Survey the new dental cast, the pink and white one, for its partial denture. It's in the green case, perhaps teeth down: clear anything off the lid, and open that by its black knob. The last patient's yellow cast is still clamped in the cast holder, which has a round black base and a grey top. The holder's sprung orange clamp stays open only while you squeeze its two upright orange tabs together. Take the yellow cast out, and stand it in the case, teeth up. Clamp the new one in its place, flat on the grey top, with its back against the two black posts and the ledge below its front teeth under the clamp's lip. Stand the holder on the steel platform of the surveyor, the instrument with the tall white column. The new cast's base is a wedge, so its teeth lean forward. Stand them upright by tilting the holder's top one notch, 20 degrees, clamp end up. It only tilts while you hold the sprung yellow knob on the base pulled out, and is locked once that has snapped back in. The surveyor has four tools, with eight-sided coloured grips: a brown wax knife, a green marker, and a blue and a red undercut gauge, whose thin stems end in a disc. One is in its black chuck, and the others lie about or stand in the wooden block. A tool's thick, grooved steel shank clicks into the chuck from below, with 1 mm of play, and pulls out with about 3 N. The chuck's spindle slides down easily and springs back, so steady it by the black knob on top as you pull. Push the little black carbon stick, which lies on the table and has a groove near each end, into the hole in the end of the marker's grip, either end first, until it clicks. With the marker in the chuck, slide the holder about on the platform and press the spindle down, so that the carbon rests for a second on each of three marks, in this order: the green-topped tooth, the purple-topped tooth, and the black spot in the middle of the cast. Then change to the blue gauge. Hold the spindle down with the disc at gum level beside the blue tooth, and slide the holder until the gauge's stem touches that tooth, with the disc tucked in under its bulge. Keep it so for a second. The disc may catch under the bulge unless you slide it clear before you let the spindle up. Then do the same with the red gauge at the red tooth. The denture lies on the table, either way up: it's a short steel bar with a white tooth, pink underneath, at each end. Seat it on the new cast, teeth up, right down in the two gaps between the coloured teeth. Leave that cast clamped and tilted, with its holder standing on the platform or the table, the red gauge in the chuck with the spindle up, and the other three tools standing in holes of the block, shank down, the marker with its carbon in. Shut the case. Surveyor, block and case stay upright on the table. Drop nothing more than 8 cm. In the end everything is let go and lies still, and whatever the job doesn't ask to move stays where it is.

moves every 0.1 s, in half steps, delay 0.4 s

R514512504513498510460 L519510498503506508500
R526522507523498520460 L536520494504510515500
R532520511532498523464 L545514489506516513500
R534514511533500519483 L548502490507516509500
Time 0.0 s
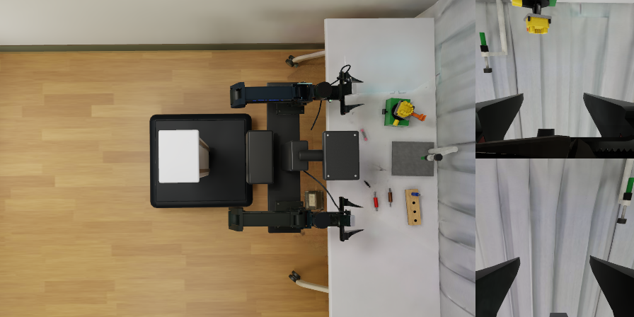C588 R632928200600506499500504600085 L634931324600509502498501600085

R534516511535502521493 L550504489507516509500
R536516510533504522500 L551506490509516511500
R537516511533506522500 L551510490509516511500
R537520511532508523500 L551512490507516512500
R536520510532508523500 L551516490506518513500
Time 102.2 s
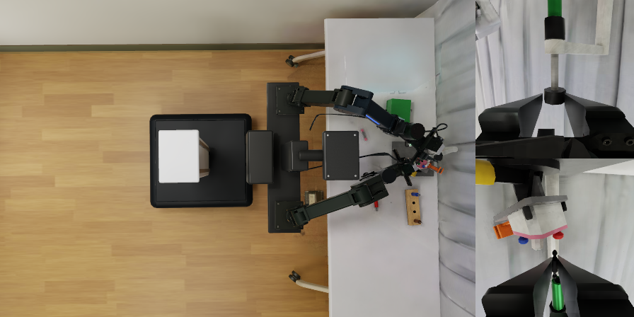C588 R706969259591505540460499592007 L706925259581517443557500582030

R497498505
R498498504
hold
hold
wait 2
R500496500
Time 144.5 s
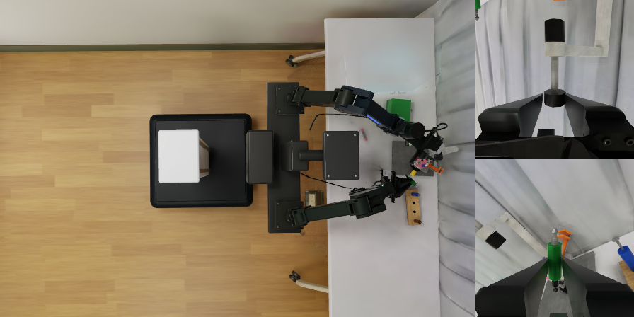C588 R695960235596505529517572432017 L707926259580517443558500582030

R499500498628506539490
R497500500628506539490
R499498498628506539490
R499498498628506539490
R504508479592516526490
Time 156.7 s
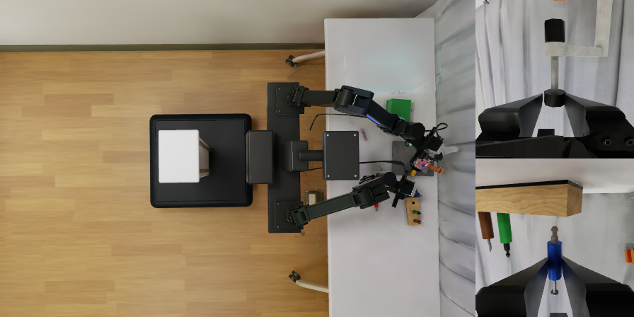C588 R705975220593511465535501594017 L707926259580517443558500582030

R488478533477458500490
R485480532476460499490
R485480532476460496490
R483480534477460493490
R485480532477460493490
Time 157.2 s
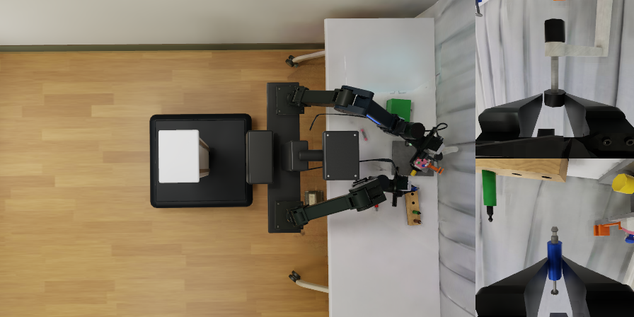C588 R699967227599510488510515598017 L707926259580517443558500582030

R483480534477460493490
R487488523444472488490
R493496513414484479490
R495502507396492475490
R497504505392492474490
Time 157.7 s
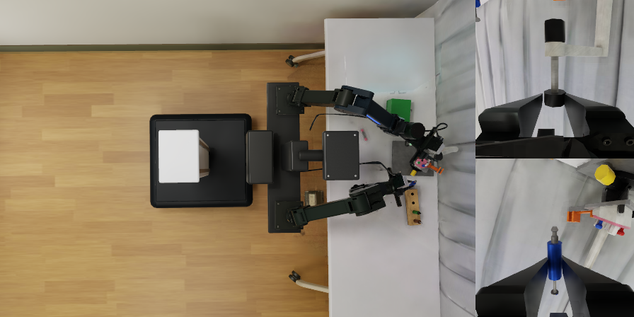C588 R696962233598506517482532593017 L707926259580517443558500582030

R497506505390492475490
R495506504390494475490
R497506502390494475490
R497506502392494476490
R495508504392494476490
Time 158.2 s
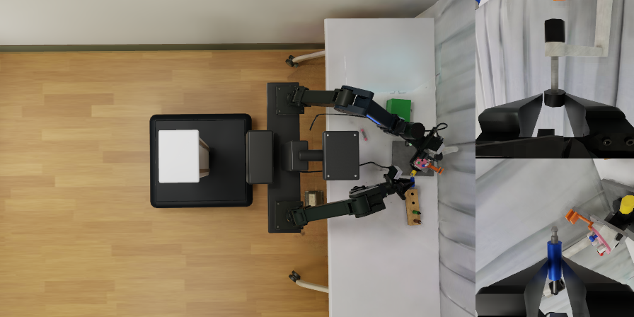C588 R695960235597505524484586548017 L707926259580517443558500582030

R495508504390494475490
R497508502390494475490
R497508502390494475490
R497508502390494475490
R497508502390494475490
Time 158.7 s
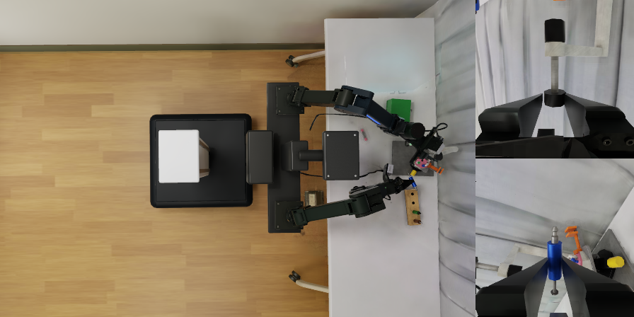C588 R695959235597504524504594466017 L707926259580517443558500582030

R505508532420488477490
R511506562450482479490
R506506556476484486490
R506506559480484488490
R513506561478486485490
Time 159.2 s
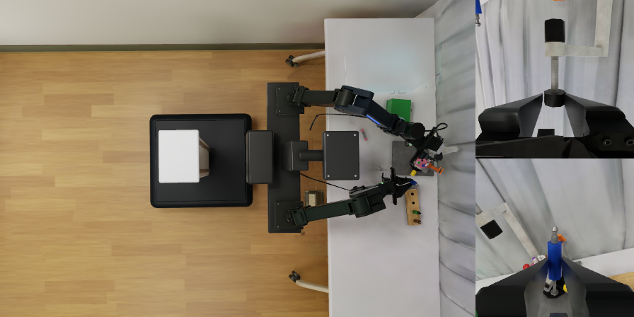C588 R695960236597504524521536409017 L707926259580517443558500582030

R508508555483488488490
R509510547487490490490
R516508539488492489490
R514506540488492489490
R510508535489492493490
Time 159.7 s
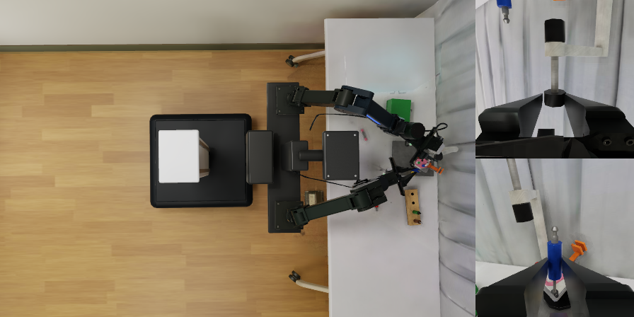C588 R699960250594497535535512407017 L707926259580517443558500582030

R512508524493494495490
R512510516
R512512511500498500490
R512510511
R512510511500498500490
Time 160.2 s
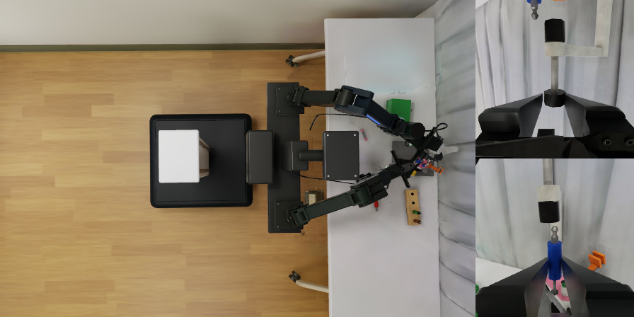C588 R702959258591491540540501408017 L707926259580517443558500582030

R513510510
R509512508500498500490
R503512508
R499512506
R498508504
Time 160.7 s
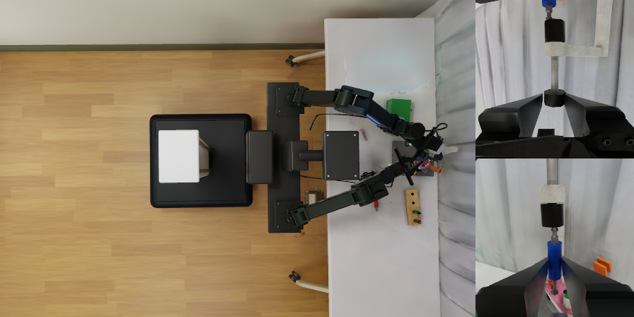C588 R706959260591489541541500409017 L707926259580517443558500582030

R498508504
R497510502
R497508502
R498506504
R498504501
hold
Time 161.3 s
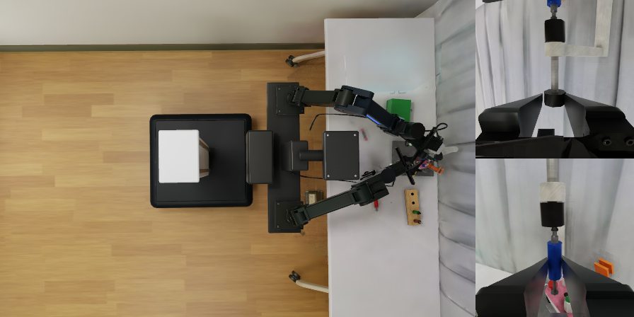C588 R707960261591488541541500409017 L707926259580517443558500582030

hold
hold
R502494499
R502486499
R502480499
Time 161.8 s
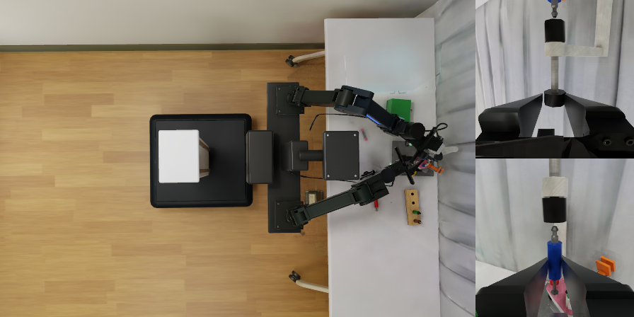C588 R707960261590489541542500409017 L707926259580517443558500582030

R502476499
R500478497
R499480498
R500476500
R502476499
R502484499
R502484499
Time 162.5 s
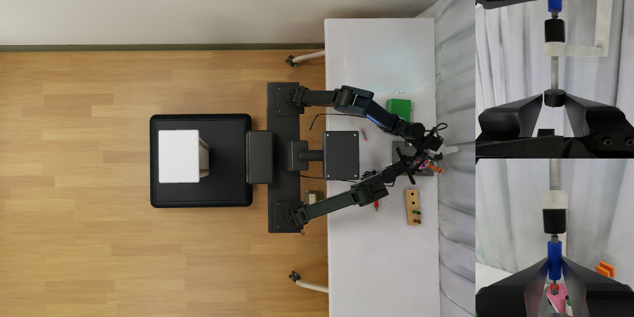C588 R707957261590490541542500409017 L707926259580517443558500582030

R502484499
R500484500
R502484499
R502484499
R500488500
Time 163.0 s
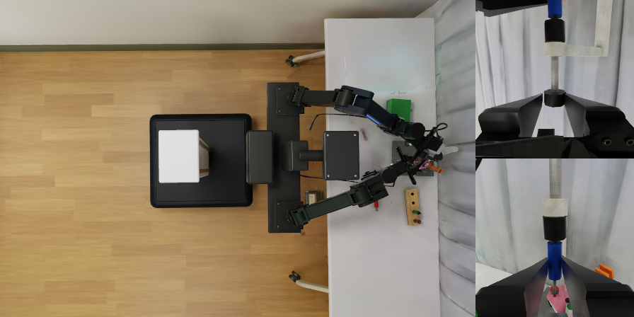C588 R707956261590491542542500409017 L707926259580517443558500582030

R500492500
hold
hold
R500500500 L500500500500500500531
L500500500500500500531
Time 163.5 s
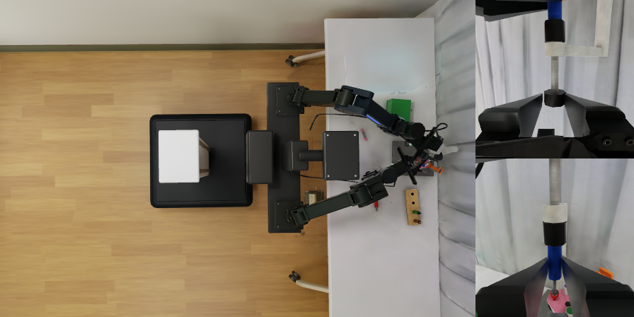C588 R707955261590490542542500409017 L707926259580517443558500582030

R500500500502500499520 L504500505500496500523
R500500500502500499520 L512500518502490499505
R502504499500500500514 L512500518502492499500
R502516499 L508500514
R500518500497500505500 L503500508
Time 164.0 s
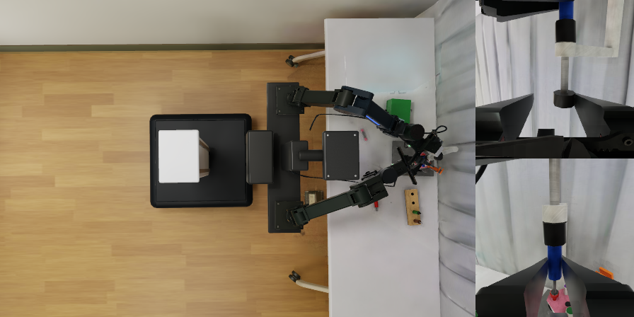C588 R707954261590490542542500409019 L705926257578518440561501579057

R500518500 L502498503
R500514500
R500512500
R500508500
R489504486498494504500 L479496522
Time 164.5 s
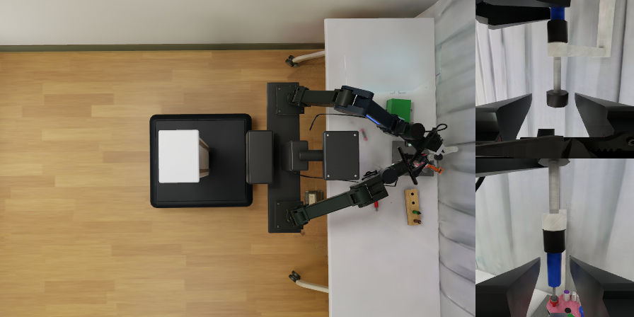C588 R707953261590487541542500409035 L706926259580518442558500581060

R478500472495488507500 L458490541
R474494462495486507500 L446482551
R483488475497490502500 L464482531
R478488479497488505500 L463504527
R472484474495486509500 L455526533499502498500
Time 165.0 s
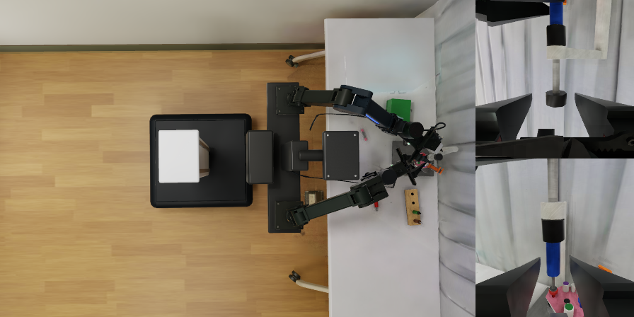C588 R705955259590491544544500410035 L704927262580519443558500582060

R475480469495488509500 L456526538
R485470481496494508521 L478536517498500494525
R488462497496500508521 L494552499498500494525
R491454502496504508511 L499572493498498497514
R496470501498504507500 L498548494
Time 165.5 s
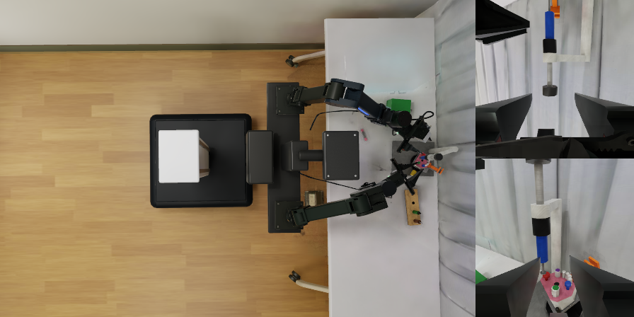C588 R700953251586499551551500414035 L694929272581519444557501582060

R497472500496506508500 L499542493
R496468498495508509500 L502550493496498495500
R496452501495508507500 L501574492
R497470500497506505500 L499546493
R498474501496506508500 L501542494496498495500
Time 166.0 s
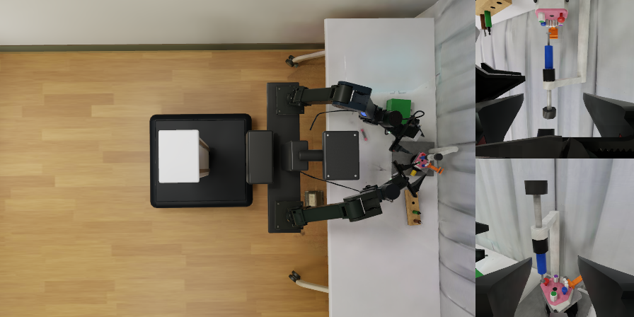C588 R698945249586505551551501414055 L693942273582517445556500583084

R498466501495508509500 L504554492497498492500
R498448504495508507500 L501574492
R500464503495506504500 L499544493
R502470509497506505500 L510536487
R504466517497506505500 L522546480496498495500
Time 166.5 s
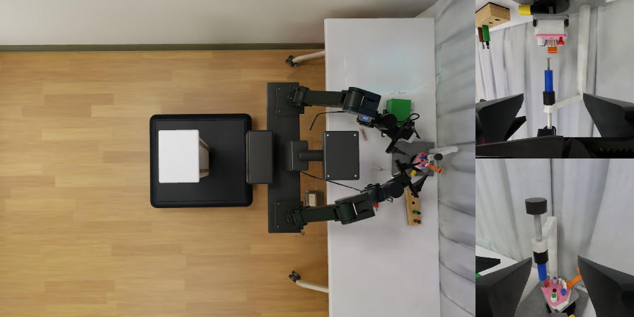C588 R697937250588512546547502411055 L694956272583515446555500584084

R503460520 L515554480
R504468525 L518546478
R507478528 L527532476
R508476529 L525534477
R505484516 L512526486
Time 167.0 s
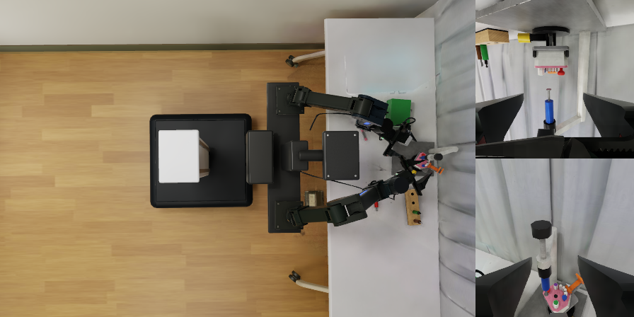C588 R698928252589517542543500410055 L696970269584513447554499584084

R504494505 L508524488
L510522487
R501496502 L507524487
R501494502 L506522488
R501494502 L504520489
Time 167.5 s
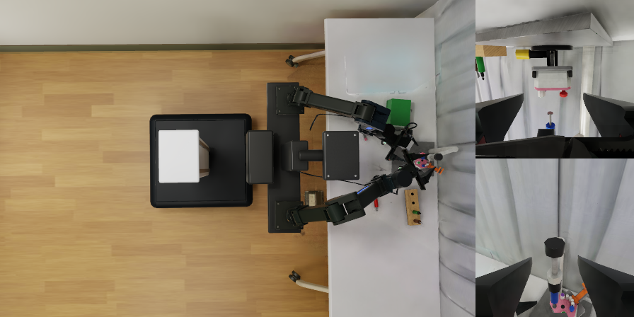C588 R699924257589517542543500409055 L702977265584512447553499585084

R501494502 L505518491
R500496500 L504518492
L504518492
L501516492
L498512494
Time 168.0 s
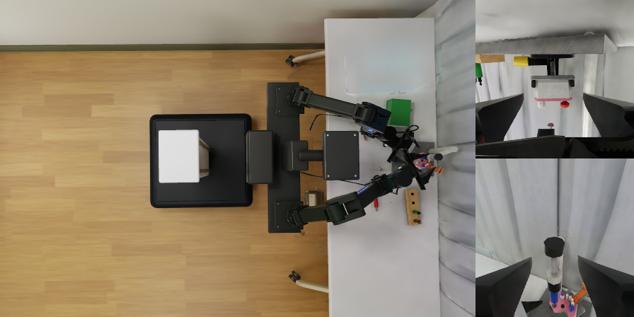C588 R699924257589517541542500409055 L705980263584512447553499585084

L495510497
L496508498
L496508498
L496508498
L496506498
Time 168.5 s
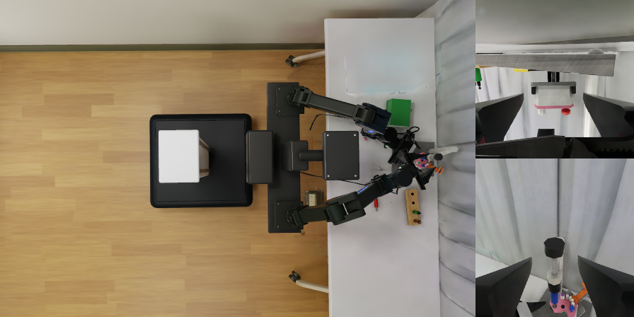C588 R699924258589517541542500409055 L706982262584512447553499585084

L496504498
L497502500
hold
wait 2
R516502508 L517500489
R532506515 L534500478
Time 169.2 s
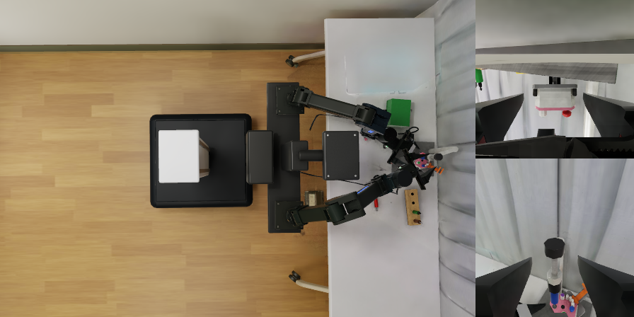C588 R699924258589517541542500409055 L706983261584513447554500584084

R541512519 L542502472
R537520517 L540506473
R523514513 L526508484
R508512507498500504460 L509506495500500503466
R501508504500500503460 L503504500500500500466
R501508504500500503474 L503500500500500500479
R503508500500502503487 L500500500500502500483
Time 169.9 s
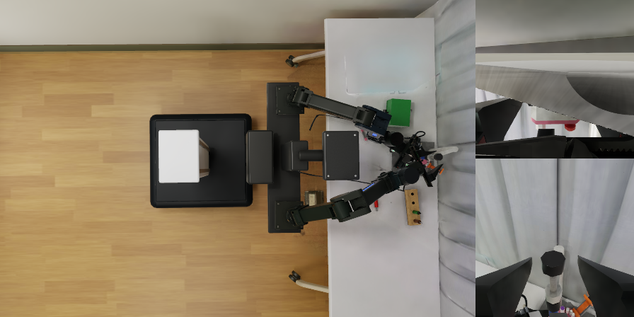C588 R706924260590516541542500409055 L713982256584512447554500584084

R502508499500502503487 L500502500500502500483
R502508499500502503487 L500502500500500500483
R502508499
R502508499
R502506499
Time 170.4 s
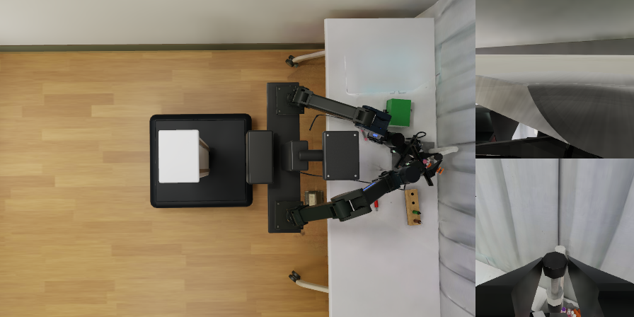C588 R707924261589516542542500409030 L714983256584513447554500584068

R502504499
L500498500
hold
R500508497 L492498506500498500490
R500514497 L486498514500494500490
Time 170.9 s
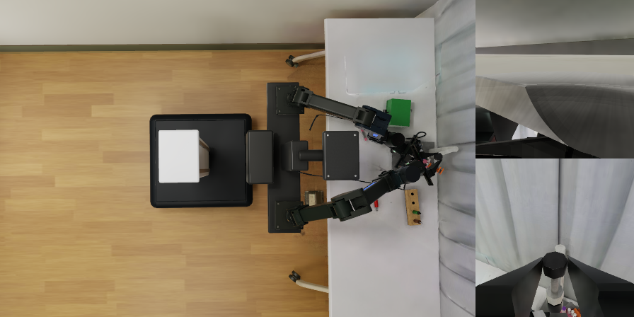C588 R707925262589517541542500409030 L714983256584513447554500584068

R500514497 L481498518500492500490
R500512497 L484498515500492500490
R500510497 L487498513501494502490
R500506497 L487498513501494502490
L488498514
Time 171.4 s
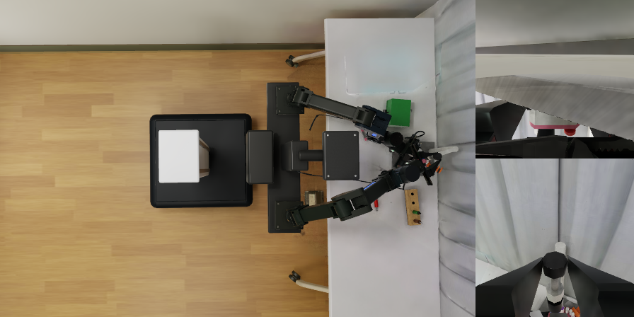C588 R707927262590518541542500409030 L712983257585512448552500585068

R500498497 L488498514500494500490
R500498497 L492498512500494500490
R500496497 L497498510
R500496497 L499498506
L499498506
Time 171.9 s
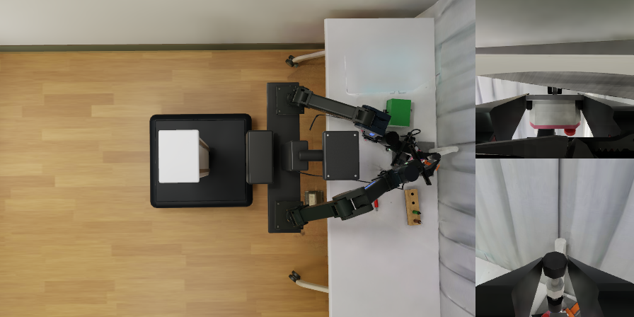C588 R707929262589518541541500409030 L709983260586513451549500587068

L499498506
L499498506
L501498504
L501498504
L502498503
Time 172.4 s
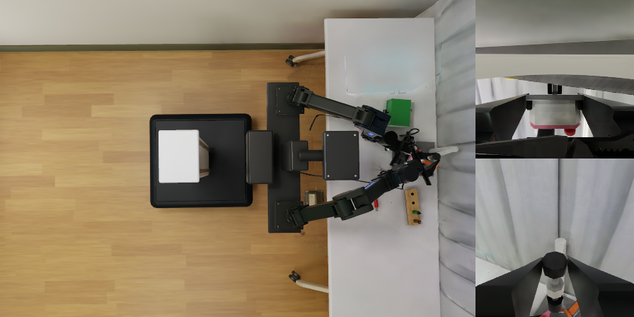C588 R707929262590518541541501409030 L708983261587512452548500588068

L502498503
L502498503
hold
hold
hold
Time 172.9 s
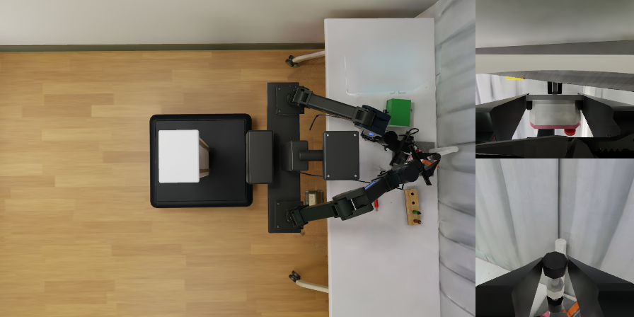C588 R707928262589517541542501409030 L708983261587513453548500588068

R500508500 L502498503
R500516500 L504498505
R502520499 L505498506
R502522499 L504500505
R500522500 L504498505
R500524500 L504498505
R502520499 L504500505
R502514499 L504500505
R500510500 L502498503
R500508500
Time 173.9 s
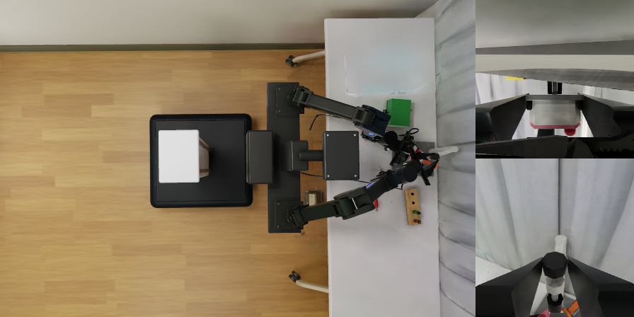C588 R707931261589517541542501409030 L708983261587513453548500588068

R500508500
R500508500
R500508500
R502506499
R502504499
hold
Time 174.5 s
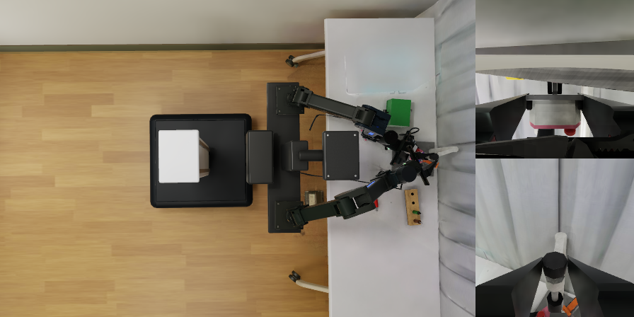C588 R707933261589516542542501409030 L709983262587513453547500588068

hold
R500506500
R500508500
R502506499 L497500502
L497498505
L496500508
L496500508
L496498508
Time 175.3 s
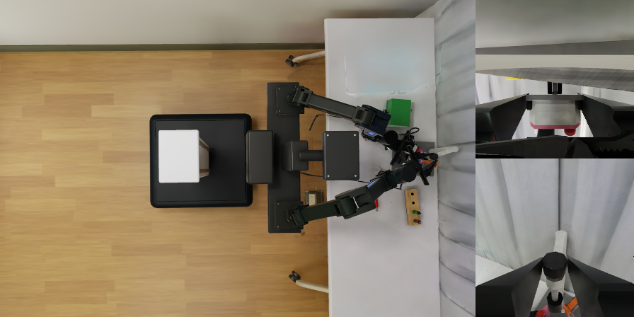C588 R707934262589517542542501409030 L709983262587513453547500588068

L495500509
L498500507
L498498504
hold
hold
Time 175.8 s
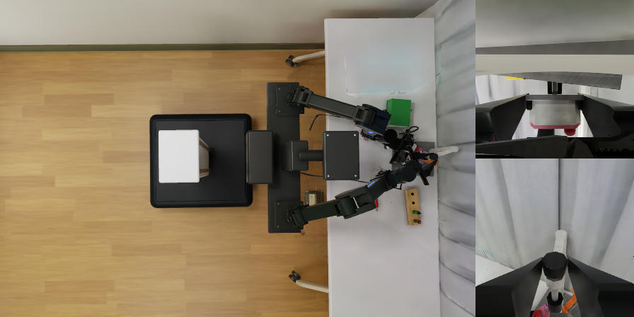C588 R707934262589517541542501409030 L708983263587513453547500588068

hold
hold
hold
hold
hold
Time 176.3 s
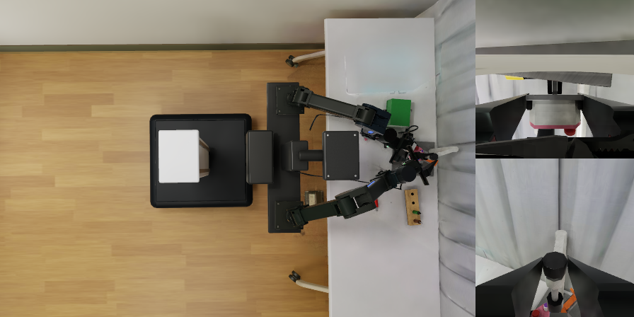C588 R707934262589517541542501409030 L708983264587513453547500588068

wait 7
L502500493
L503500488
L504500489
L503500485
L502500480
L499500480
L498500481
L496500483
L496500483
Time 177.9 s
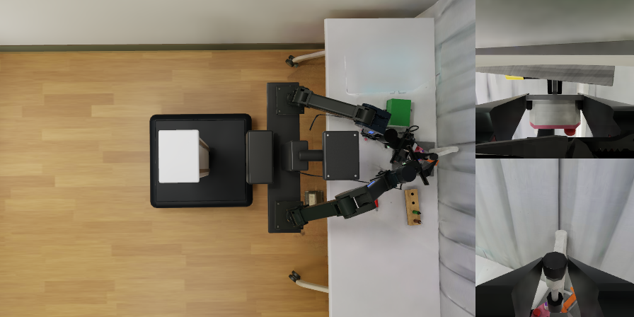C588 R707934262589517541542501409030 L709983264588514454546500589068

L495500484
L495500484
L496500485
L496498488
L494500489
L495500491
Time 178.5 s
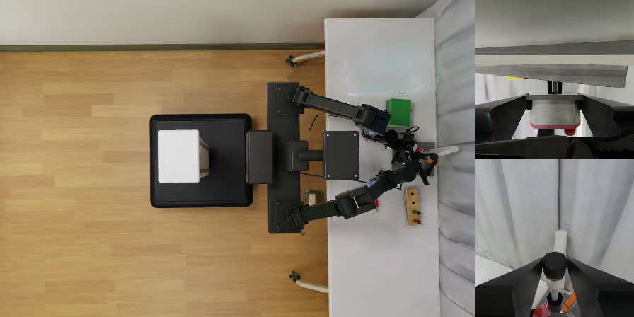C588 R707934262589517541542501409030 L709983263588514455545500589068

L497500492
L497500492
L497500492
L498500494
L499500496
L498500497
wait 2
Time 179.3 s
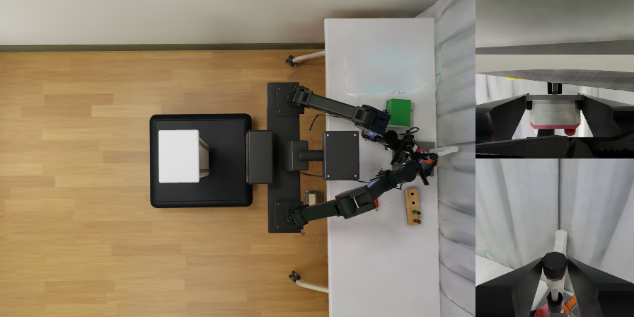C588 R707934262589517541542501409030 L709983262588513455546500589068

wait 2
R499498498
R500496500
L499500506
L500500510
L501500514
L501500520
L503500526
L505500529501494502490
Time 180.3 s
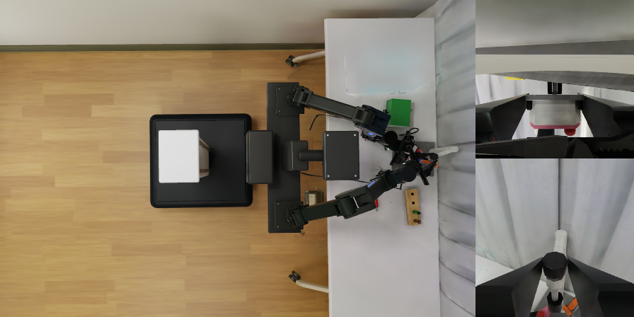C588 R707934262589517541542501409030 L708983261587513453548500588068

L510500528501492502490
L511500527501490502490
L514500527500488500490
L514500527500488500490
L514500527500488500490
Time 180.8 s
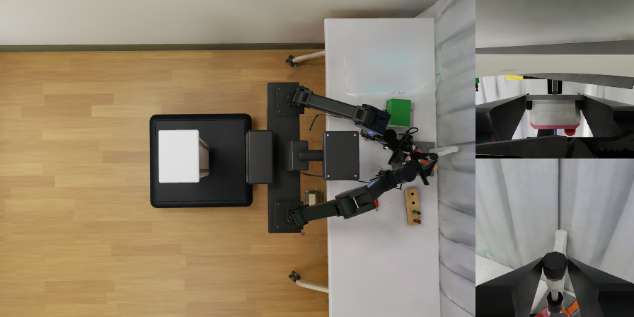C588 R707934262589517541542501409030 L706983261585513449551500586068

L514500527500488500490
L512500524500490500490
L510500523500490500490
L508500517500492500490
L503500508
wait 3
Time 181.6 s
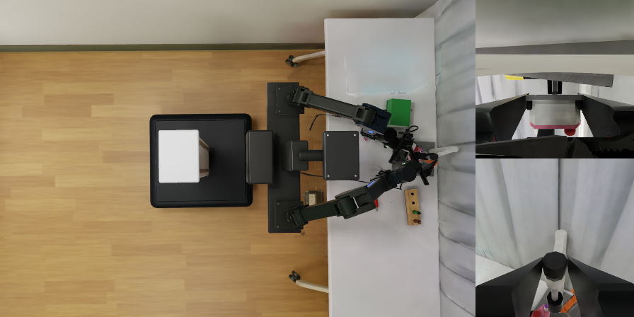C588 R707934262589517541542500409030 L707983264587513452548500588068

hold
hold
hold
L502500503500496500490
L502500506500492500490
L501500504500492500490
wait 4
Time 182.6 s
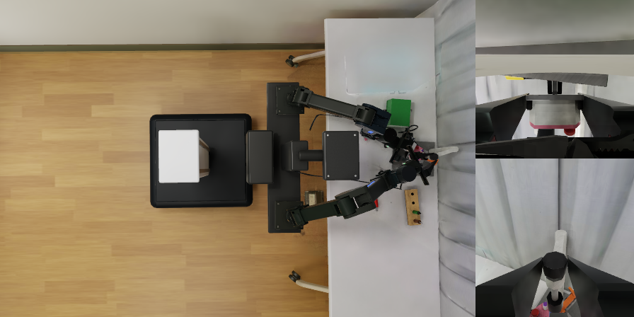C588 R707934262590517541542500409030 L708983265588513455545500589068

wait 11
L502500493
L503500485
L504500476
L502500470
L498500471500508500490
